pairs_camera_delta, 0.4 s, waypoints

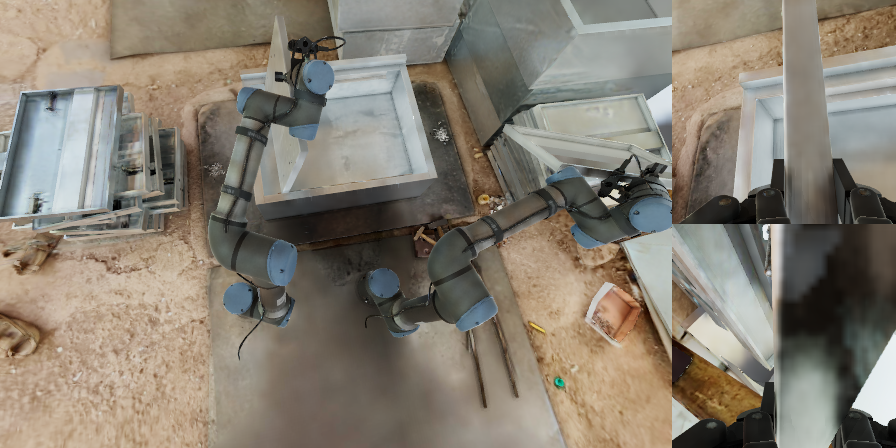R 908 -137 880, 61 -39 69, 12 -81 -57, 30. L -150 -482 979, -36 -40 84, 93 -9 36, 30. Camera 1374, 5 -31 -95

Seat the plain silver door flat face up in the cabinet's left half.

R: position x=-12 y=+6 z=-57 rotation rx=-12.9 ry=+0.0 rz=+2.4 grip=-30 | L: position x=+93 y=-2 z=+64 rotation rx=-4.1 ry=-21.2 rz=+5.2 grip=-30
